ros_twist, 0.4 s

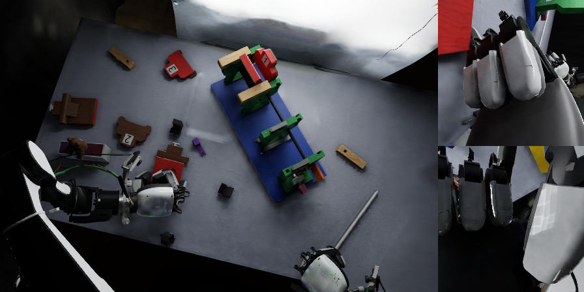R 179 -229 20, -1 2 -100, -44 -90 -2, 37, tips 43 104 72, 47 41 78, 26 78 11, 41 75 -2, 54 74 -18. L 289 224 17, 23 0 -97, 1 -100 1, 74, tips 35 -120 79, 37 -19 82, 23 -72 15, 36 -75 1, 52 -72 -12. Camera 174 47 985, 24 6 -97, 25 -97 0

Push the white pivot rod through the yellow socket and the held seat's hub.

right_twist: {linear: {x: 0.000, y: 0.001, z: -0.014}, angular: {x: 0.00, y: 0.02, z: 0.00}}
right_gripper: {position: 0.025}
right_thumb: {thumb_x: 0.001, thumb_y: -0.005, thumb_z: -0.001}
right_index: {index_x: 0.000, index_y: 0.008, index_z: -0.002}
right_middle: {middle_x: 0.000, middle_y: 0.000, middle_z: 0.000}
right_ring: {ring_x: 0.000, ring_y: 0.000, ring_z: 0.000}
right_little: {little_x: 0.000, little_y: 0.000, little_z: 0.000}
left_twist: {linear: {x: 0.000, y: 0.000, z: 0.000}, angular: {x: 0.00, y: 0.00, z: 0.00}}
left_gripper: {position: 0.032}
left_thumb: {thumb_x: 0.000, thumb_y: 0.000, thumb_z: 0.000}
left_index: {index_x: 0.000, index_y: 0.000, index_z: 0.000}
left_middle: {middle_x: 0.000, middle_y: 0.000, middle_z: 0.000}
left_ring: {ring_x: 0.000, ring_y: 0.000, ring_z: 0.000}
left_little: {little_x: 0.000, little_y: 0.000, little_z: 0.000}
